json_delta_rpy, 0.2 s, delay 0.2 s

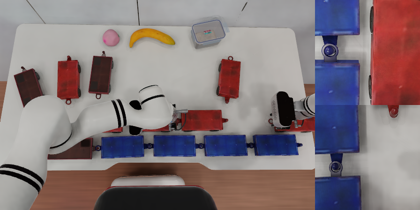R 300 -458 67, 0 0 -100, 100 -2 0, 34. L 305 -97 64, 9 -25 -96, 100 2 8, 34. Camera 149 -8 858, 25 -3 -97, -2 -100 3

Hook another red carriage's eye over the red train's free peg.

{"right": {"position": {"x": -0.6, "y": -1.2, "z": -4.8}, "grip": 0.48}, "left": {"position": {"x": -0.3, "y": -1.0, "z": -4.6}, "grip": 0.47}}
